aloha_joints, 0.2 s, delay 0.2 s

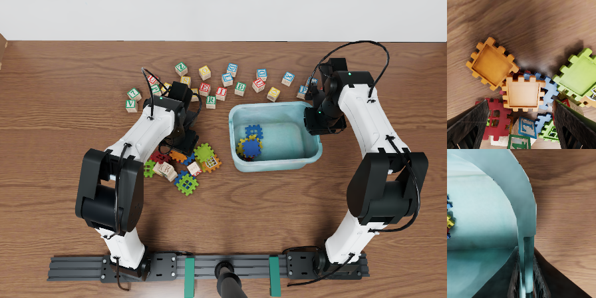R joints 1 112 91 -70 -1 -3, 363 -244 103, -2 1 -100, 6 -100 -1, 13. L joints -17 110 76 -55 -1 6, 339 155 50, 2 1 -100, -37 -93 -1, 69. Camera 20 37 893, 35 -2 -94, -1 -100 2
[-0.302, 1.918, 1.330, -0.964, -0.011, 0.097, 0.69, 0.023, 1.955, 1.589, -1.228, -0.022, -0.056, 0.13]

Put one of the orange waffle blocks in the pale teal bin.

[-0.314, 1.973, 1.300, -0.914, -0.028, 0.081, 0.70, 0.023, 1.955, 1.589, -1.228, -0.022, -0.056, 0.06]
